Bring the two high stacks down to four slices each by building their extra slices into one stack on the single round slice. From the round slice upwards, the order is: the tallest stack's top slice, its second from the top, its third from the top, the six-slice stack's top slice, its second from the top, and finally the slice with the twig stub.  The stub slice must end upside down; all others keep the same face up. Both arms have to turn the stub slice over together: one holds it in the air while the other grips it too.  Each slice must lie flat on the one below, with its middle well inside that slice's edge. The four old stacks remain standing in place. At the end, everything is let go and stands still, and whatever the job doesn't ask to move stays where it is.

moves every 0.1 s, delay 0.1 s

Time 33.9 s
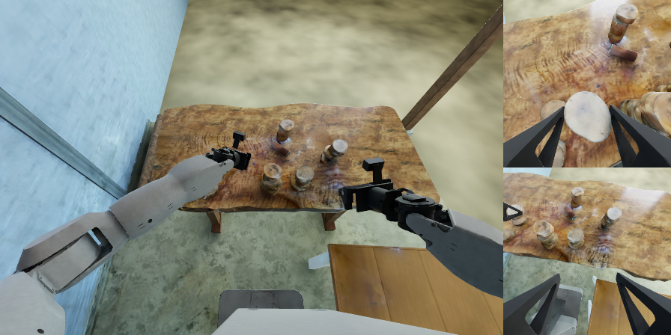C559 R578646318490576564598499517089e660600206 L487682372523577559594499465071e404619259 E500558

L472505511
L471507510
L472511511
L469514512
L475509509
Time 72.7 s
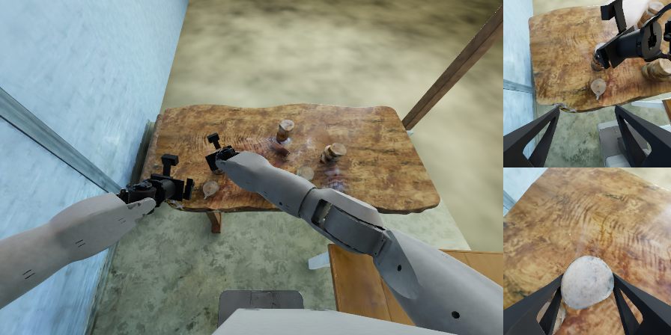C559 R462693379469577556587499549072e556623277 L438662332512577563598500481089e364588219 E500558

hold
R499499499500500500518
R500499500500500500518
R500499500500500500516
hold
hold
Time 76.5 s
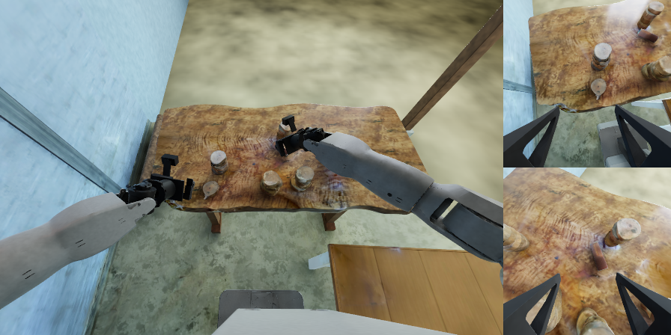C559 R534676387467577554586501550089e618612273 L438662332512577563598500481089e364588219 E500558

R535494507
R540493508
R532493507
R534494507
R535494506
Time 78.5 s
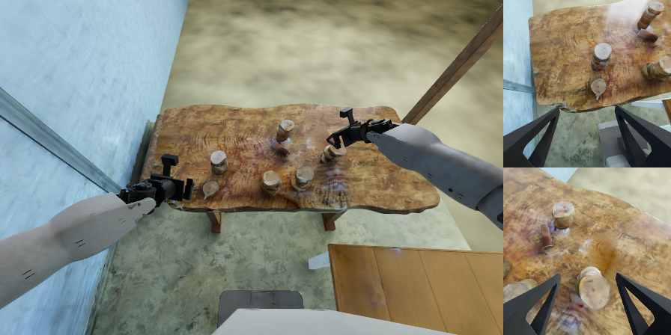C559 R590673394468577555586500550089e640598266 L438662332512577563598500481089e364588219 E500558

R511511495
R507512494
R506509495
R503506497
R502505498
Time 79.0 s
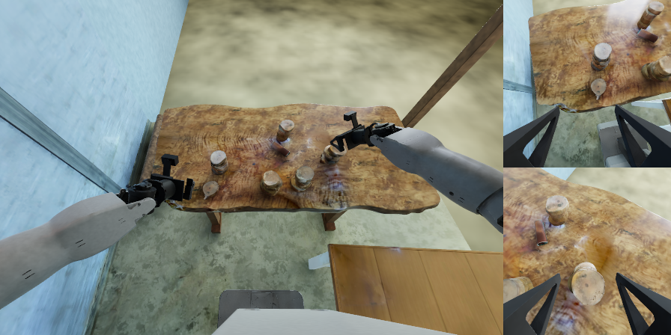C559 R595676393469577556587500549089e640599264 L438662332512577563598500481089e364588219 E500558

R502506497
R503507496
R503507496
R503504498
R502501499
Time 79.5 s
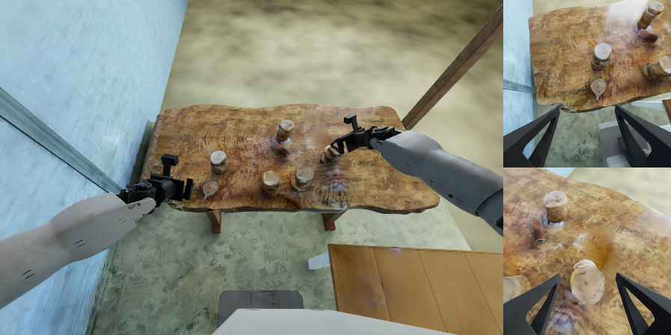C559 R596679392469577556587500549089e640600263 L438662332512577563598500481089e364588219 E500558

hold
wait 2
R501506499
R502513498
R501518496
R498517495
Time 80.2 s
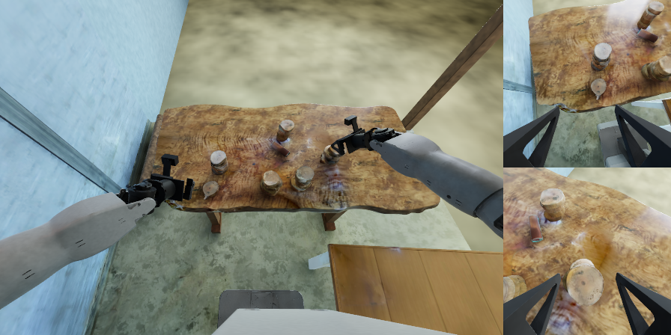C559 R597682392470576557587499549089e639601263 L438662332512577563598500481089e364588219 E500558

R498510497
R499506499
R500505500
R500506499
R499507498
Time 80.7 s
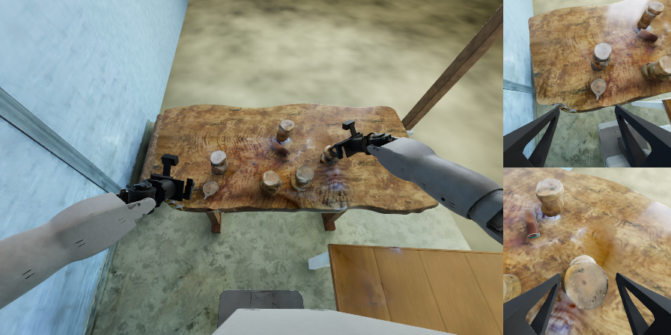C559 R597687391469577557587499549089e638603263 L438662332512577563598500481089e364588219 E500558

R498508498
R498506498
R499505498
R499502499
hold
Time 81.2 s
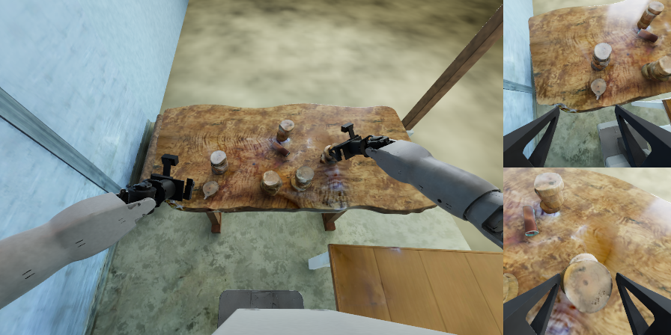C559 R597690391469577556587499549089e637604263 L438662332512577563598500481089e364588219 E500558

hold
hold
R499500500500500500460
R499500500500500500460
R500500500500500500460
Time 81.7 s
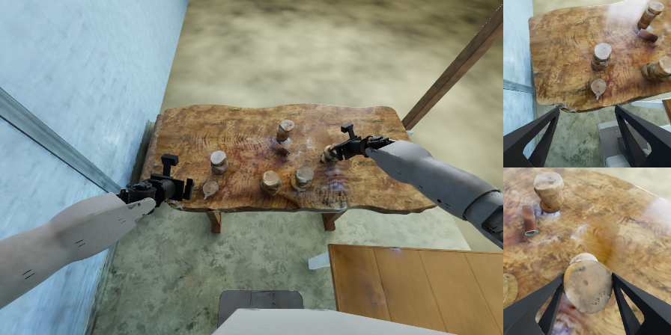C559 R597690391469577556587499549073e637604263 L438662332512577563598500481089e364588219 E500558

R500499500500500500460
R500499500500500500460
R500500500500500500460
R499487500
R499474499
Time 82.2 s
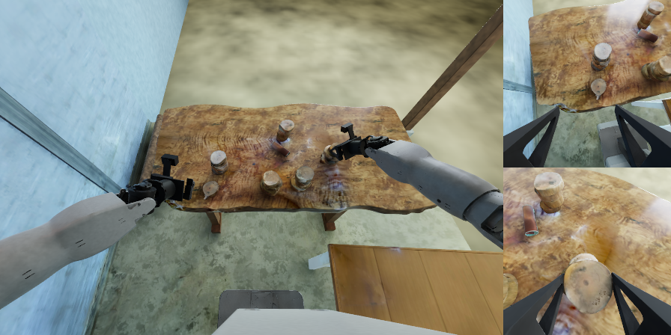C559 R597690391469577556587499549073e637604263 L438662332512577563598500481089e364588219 E500558

R485471499
R479474501
R470476502
R463482500
R459487500
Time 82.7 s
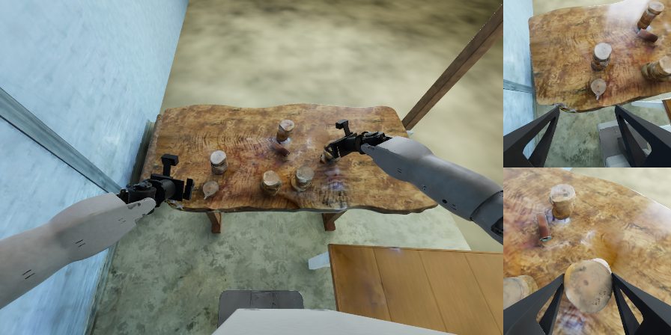C559 R587682388470578556587499549073e639603262 L438662332512577563598500481089e364588219 E500558

R457491499e486513503
R471493500e489511501
R471497498
R469500495
R463497496
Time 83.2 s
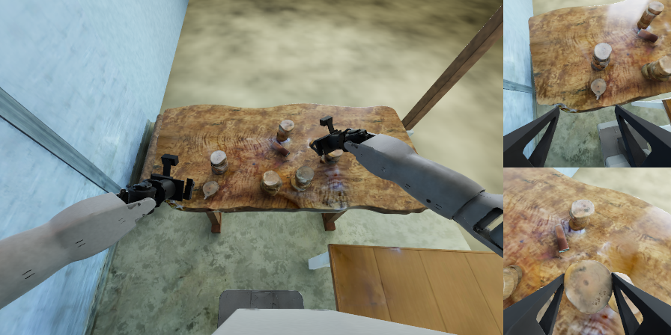C559 R571679389470577556587499549073e633607264 L438662332512577563598500481089e364588219 E500558

R471495498
R468494499
R468494500
R463494499
R471494498
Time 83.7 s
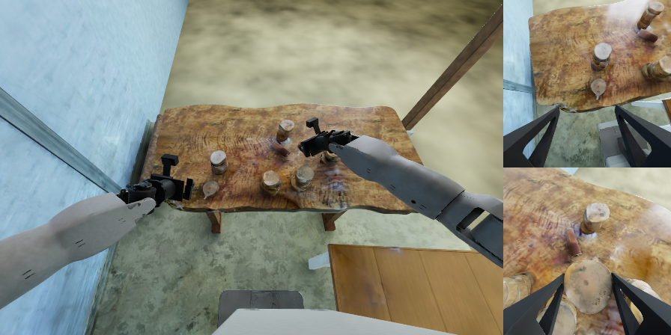C559 R559679388470577556587498549072e628610266 L438662332512577563598500481089e364588219 E500558

R468494497
R468495499
R464495499
R471495499
R469495498
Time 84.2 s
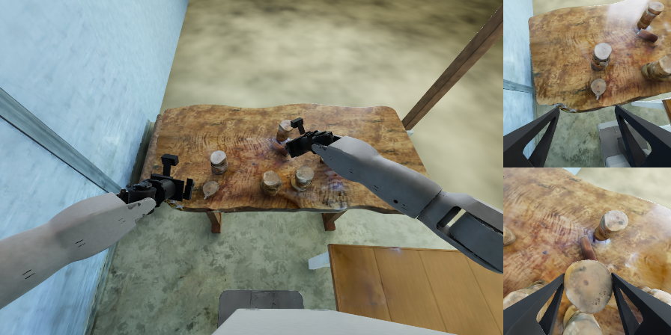C559 R542679386470577556587498549072e620614269 L438662332512577563598500481089e364588219 E500558

R468495498
R464495498
R471495499
R470495498
R469496499
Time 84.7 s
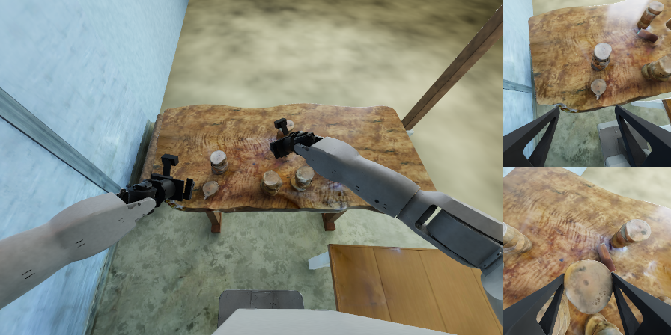C559 R526678385469577556587499550072e611618272 L438662332512577563598500481089e364588219 E500558

R465497499
R473496498
R469494497
R468496498e482498510
R464496498e478498511
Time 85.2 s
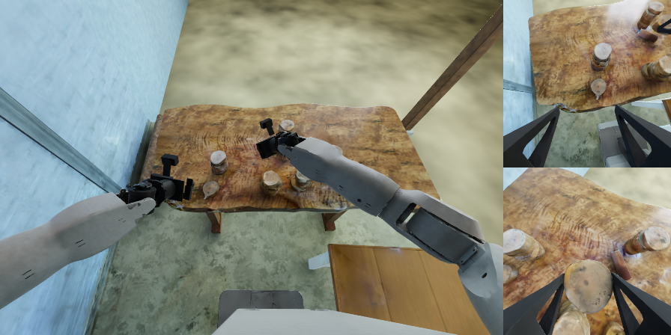C559 R514677384469577556587499550072e603620274 L438662332512577563598500481089e364588219 E500558

R472494500
R470489502
R469491503
R464494501
R472493499
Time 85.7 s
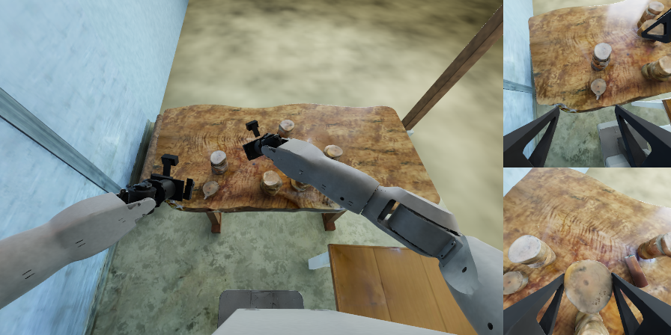C559 R499679383470577556587498549072e592621277 L438662332512577563598500481089e364588219 E500558

R469491499
R468493500e478495510
R465495501e473494510
R472492501
R469491500
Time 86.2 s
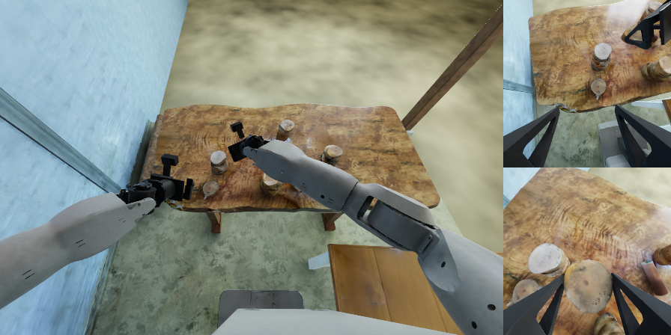C559 R484679381470578555587499549072e581621280 L438662332512577563598500481089e364588219 E500558

R468495501
R465497501
R473495499
R472497497
R475501500
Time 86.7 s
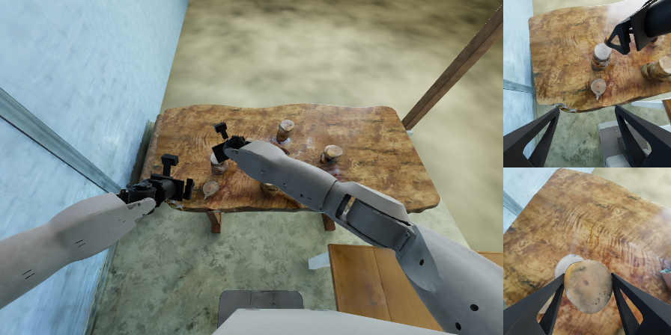C559 R471679380469578555587500549072e570621281 L438662332512577563598500481089e364588219 E500558

R478504501
R482501500
R486501499
R492503500
R497506501e497495503
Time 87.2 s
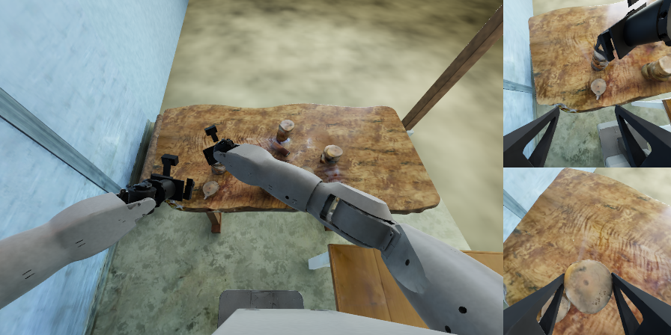C559 R461682379469577555587500549072e561621281 L438662332512577563598500481089e364588219 E500558

R499505501e499495504
R500502502
R500499504
R499500503
R500501502
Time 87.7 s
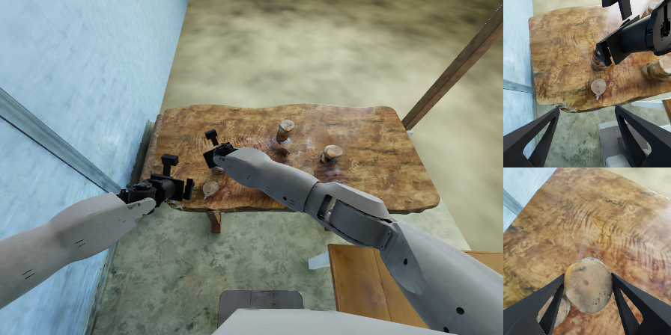C559 R461687378469577555587499549072e560621281 L438662332512577563598500481089e364588219 E500558

R500502501
hold
hold
hold
hold
R501500501500500500518
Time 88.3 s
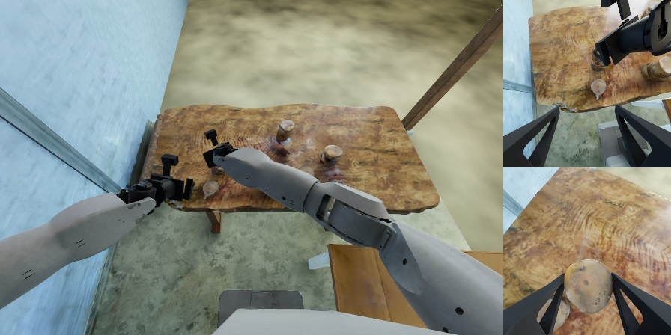C559 R460687378469577556587499549072e559621281 L438662332512577563598500481089e364588219 E500558

R501499501500500500518
R501499500500500500516
R500498500
R500498501
R499498500
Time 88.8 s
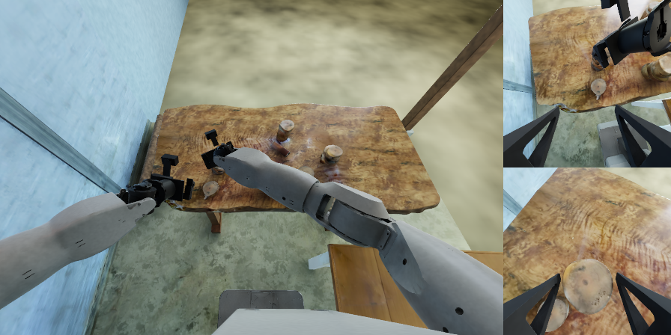C559 R461687378469577556587499549089e560621281 L438662332512577563598500481089e364588219 E500558

R500498500
R501485499
R502471499
R514471495500502500500 L503505505500498500500
R529479492501504500500 L506511511500496500500
R538486489500504499500 L510514514500495500500
R529498489 L509508510500497499500
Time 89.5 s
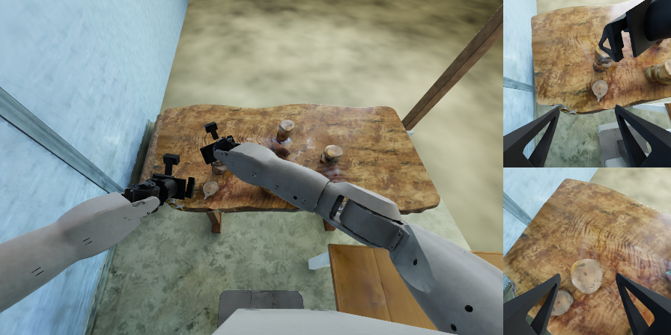C559 R464674376469575558588499547089e567622280 L438665334509577563599500486089e366593220 E500558

R528500488499502499500 L511513513500496499500
R530495487500503500500 L511521519500493500500
R532492483500503501500 L515526524501492500500
R528499489 L518518515500496499500
R532502489499503499500 L515517515500495499500
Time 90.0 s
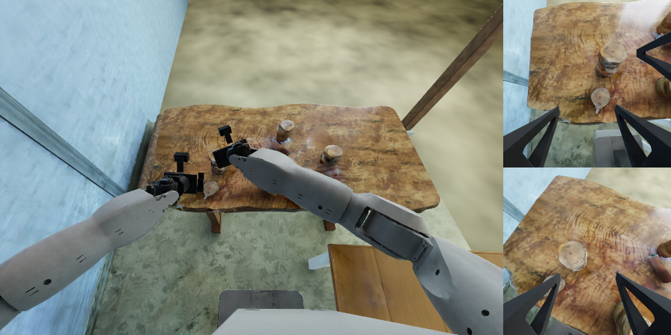C559 R478672369472576559590499544089e582626275 L443674342503577564600500496089e376607225 E500558

R534498487499503500500 L511520520501493500500
R534495483499503501500e535501486 L512526524501491500500e536536510
R529500489 L515517517501495499500e529528506
R530500491500502499500 L516520510499495499500
R532497488500503499500 L510524510499494500500
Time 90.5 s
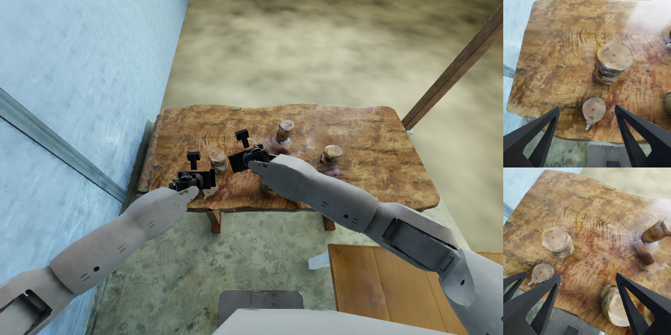C559 R491671364475577559592500540089e594627270 L448683350496576565600500506089e388619229 E500558

R534495483500503500500 L508527513500493500500
R528499488 L509515512501496500500
R530500489500503499500 L508512504500497500500e518514499
R532497487500504500500 L505510501e516512495
R534495484500503501500 L501515498500497500500
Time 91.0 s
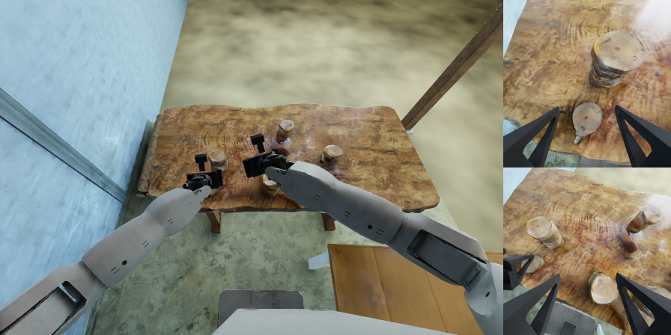C559 R505670358479577560593498536089e606627264 L452693354491577564599500514089e398627232 E500558

R528500489 L502513496
R531500490499503499500 L501509496
R533496488500504500500 L501506497
R534494483500504500500 L501507497
R529500487499503499500 L501507497e507506494
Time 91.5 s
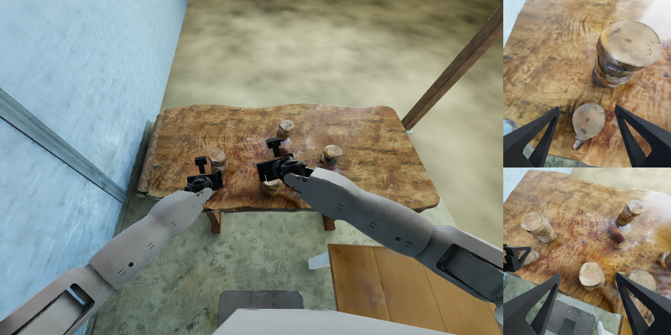C559 R517666352479576562595500532089e617626256 L451697354489576564599500517089e401630230 E500558

R529500488499503499500 L501505497e508506493
R532496487500503500500 L503506495
R534494484500503500500e525494475 L502505497
R530499489e518496479 L499502499
R528502487499502499500
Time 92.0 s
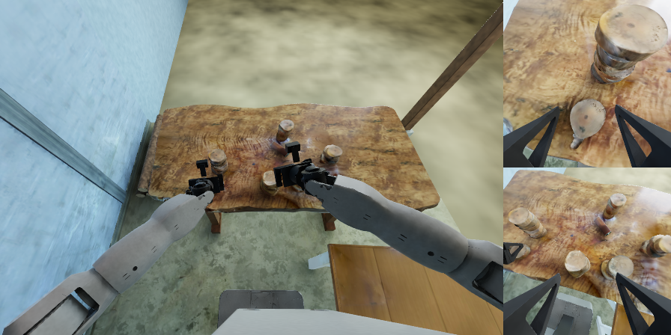C559 R534664346484576563597499526089e630622247 L452700352489577563599500517089e403632228 E500558

R530500483499503500500 Le506504496
R533496482500503500500 Le507504495
R530498489 L502502498
R529498489500503499500 L502502498
R527496488e516491479
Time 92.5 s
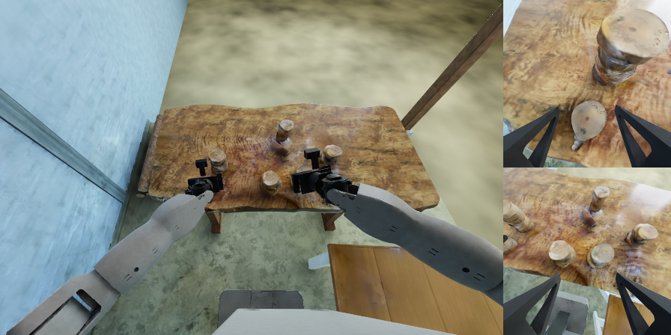C559 R547664340487577563597498523089e639618239 L452699353489576564598500517089e404633227 E500558

R525496486499502500500e515492478
R525502487
R516502490499501499500 Le507505494
R512499492 Le508505494
R511498495500502500500
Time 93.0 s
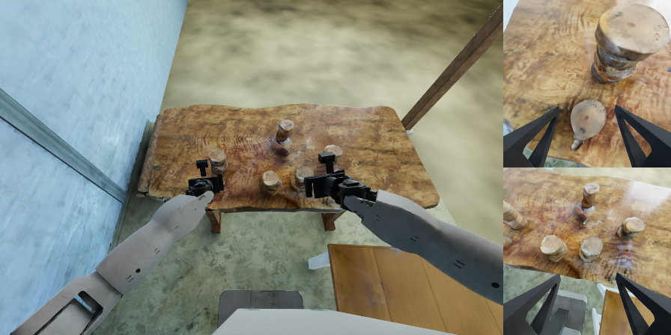C559 R557662334488577563598499520089e646614231 L452700353489576564599500517089e405634226 E500558

R511498495e505497490
R510499496 L499498500
R508500494 L499498501
R508500495 Le507504495
R509499496 Le508505494
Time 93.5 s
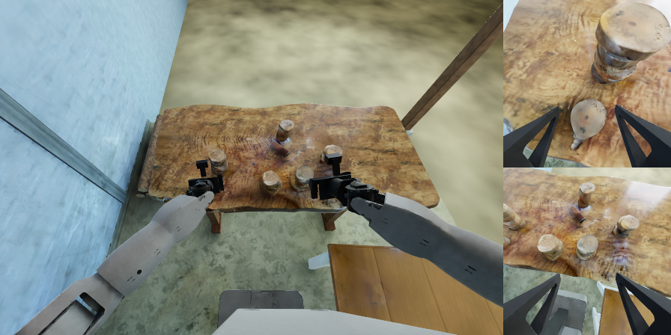C559 R561661333489576564598499518089e649612228 L452700352489576564599500517089e406635225 E500558

R507499497500501500500
R505499498e500501494
Re498503495 L498498501
R499501498 L499498501
R498500499
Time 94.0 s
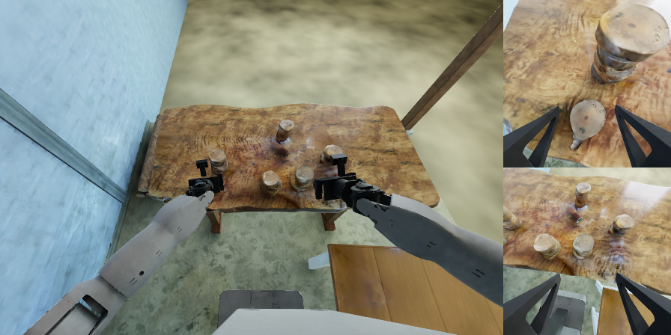C559 R565661332490576564599499517089e650611225 L452700352489576564599500517089e408636224 E500558

R498499499
hold
hold
L499498501
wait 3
L501505499
L502512497
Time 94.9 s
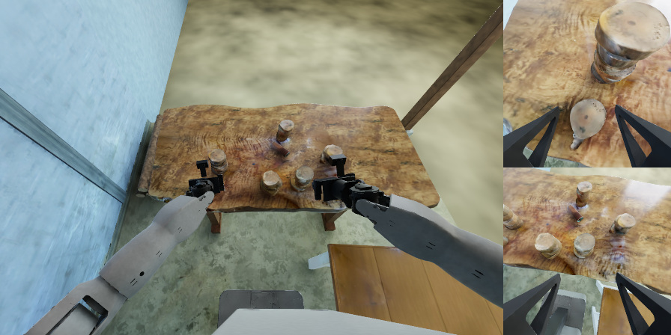C559 R564661332490577564599499517089e650611225 L452700352489577563599500516089e408636224 E500558

L501515496
L502513497
L502509497e510505495
L502507498e510505495
L503509496
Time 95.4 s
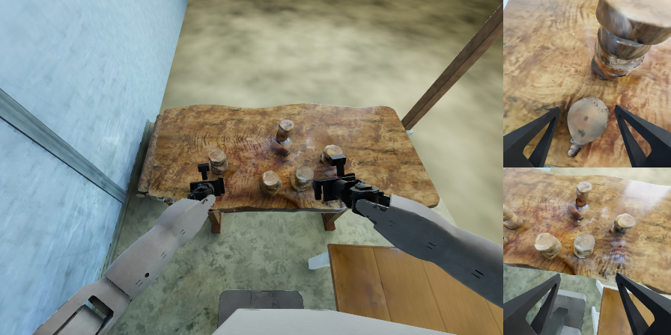C559 R564661332490577564599499517089e650611225 L452705352489576564599500517089e410638223 E500558

L501507498
L499506499
L500506499
L500505498
L500503499e506503496
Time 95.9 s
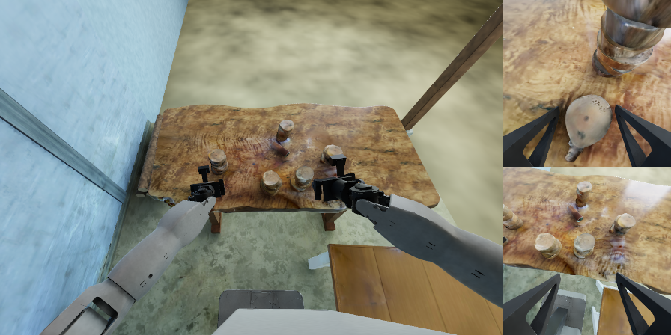C559 R564661332490577564599499517089e650611225 L452709351489577563599500517089e412639222 E500558

Le506503496
L502503497
L501501499
hold
hold
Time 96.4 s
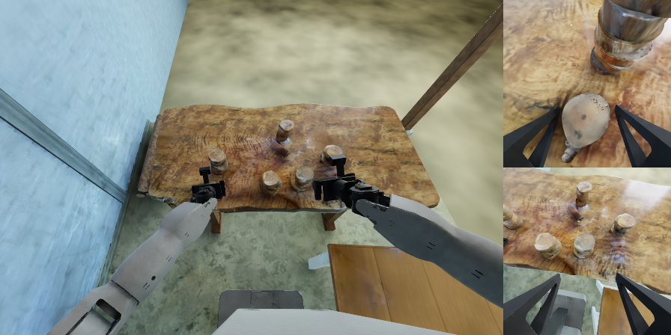C559 R564661332490577564599499517089e650611225 L453710350489576564599500517089e414640221 E500558

hold
hold
L500499500500500500460
L500499500500500500460
L500499500500500500460
L500499500500500500460
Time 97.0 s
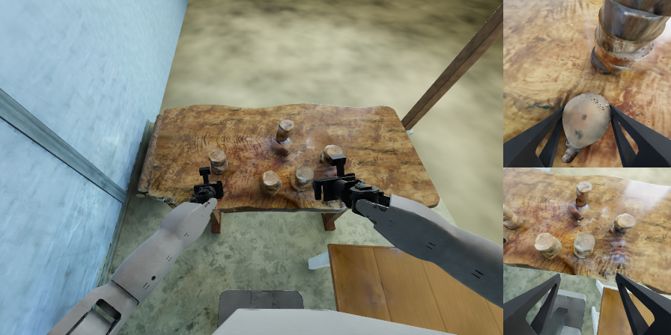C559 R564661332490577564599499517089e650611225 L453710350489576564599500517070e414640221 E500558

L500499500500500500460
L500499500500500500460
R495497501503498504500 L500487500500500499490
R489495502505496508500 L501475500500500497490
R485494501507495512500 L506469500500502489490
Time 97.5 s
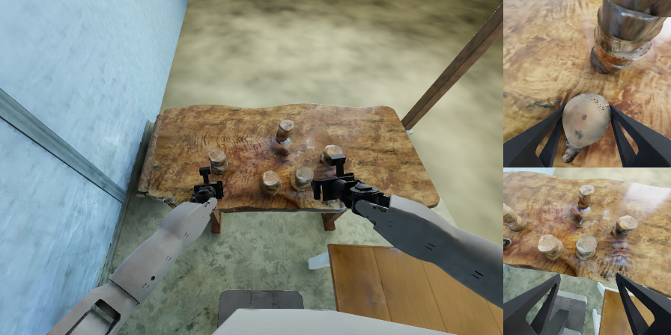C559 R563661332488575565598500518089e650611225 L453710350490577563599500516070e414640221 E500558

R484492501509494513500 L508471499500503483490
R483492500509493514500 L511475497499503481490e493497487
R483493501509493515500 L514479494499503481490e498499487
R484493502510494515500e499503488 L520480493499503480490
R484495502509494514500e496506489 L523480493499504480490
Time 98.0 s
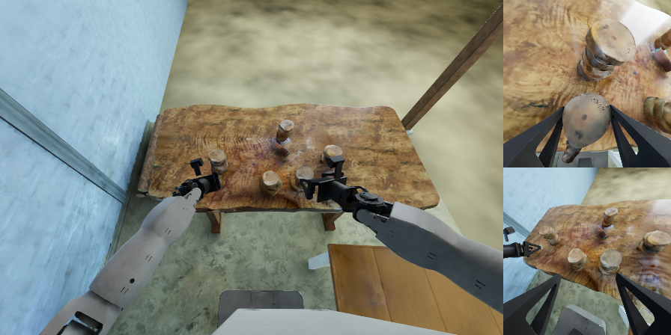C559 R550655333458555573591524534089e651610221 L458694350517576563594469512070e409638217 E500558

R482495501509494515500 L521480494499504481490
R479494501509494516500 L519479495499503481490
R480494502509494515500 L518478497499502480490
R480495502509493515500 L521479496499503480490
R479494502510493515500 L522481495499503480490
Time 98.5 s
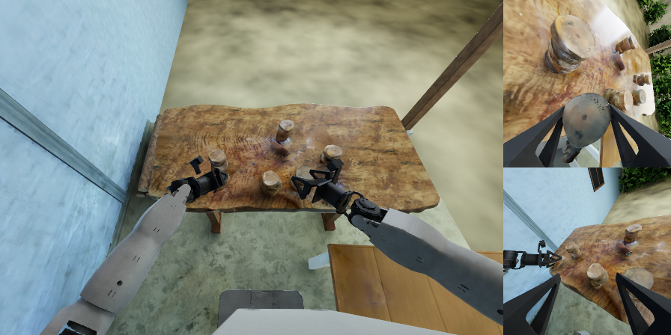C559 R540651334438527573577539551089e648615218 L469684348547566559578438508070e409638213 E500558

R479495503510494515500 L523480495499503480490
R477495503509494516500 L521481495499503480490
R477495503509493516500 L521480496499503480490
R477496503509493516500 L520481496499503480490e498498502
R478496505509494516500e467526504 L521480496499503480490e496497504
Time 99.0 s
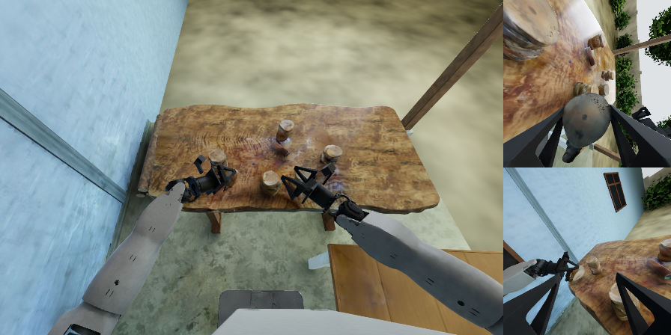C559 R529648334425495566556548568089e638624219 L481674345571545554551414505070e412640212 E500558

R478495507509494515500e464525506 L518481497499504481490
R479496507509495514500 L518479499499503481490
R484499507506497510500 L520478499499503480490
R488499508504498507500 L522477498500503479490e500499508
R489499506502498504500 L522478498500503479490e497497510
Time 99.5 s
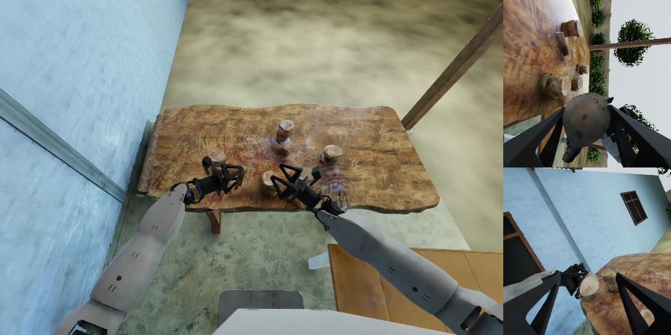C559 R519648336423469555538548579089e624635221 L491665343586517549517402505070e414640213 E500558

R491501506 L516481499499503483490
R494500504 L506486502500501490490
R496499503 L509486501500501490490e496496508
R497499502 L511486500500502489490e493494510
R498500503 L508488501500501491490
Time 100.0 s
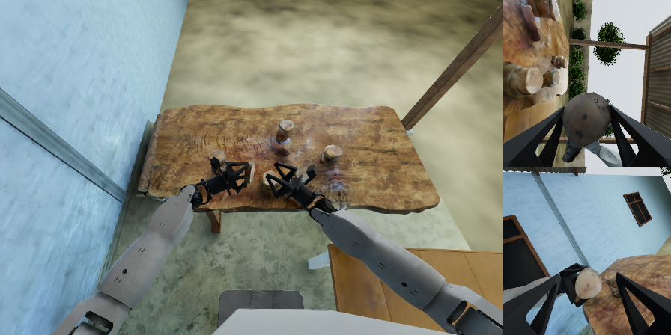C559 R515648337423467554535548580089e620637223 L499658341589495545491401506070e414640216 E500558

R498500502 L503490503500500494490
R499500502 L503491502500500495490e494495507
L506492500500501495490e492494509
L504492501501501495490
L502491502501500494490
